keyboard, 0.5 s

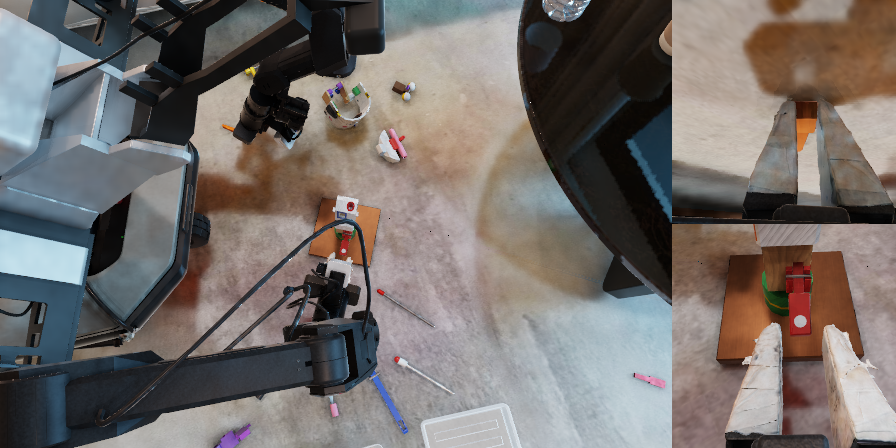R 9 904 238, 21 37 90, 97 2 -23, 22. L -215 969 576, -33 94 12, -41 -3 -91, 15. Camera 987, 0 94 33, 100 0 0

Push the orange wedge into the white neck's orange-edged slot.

R> x1 L> d26 r27 s31 q24 l2 x15
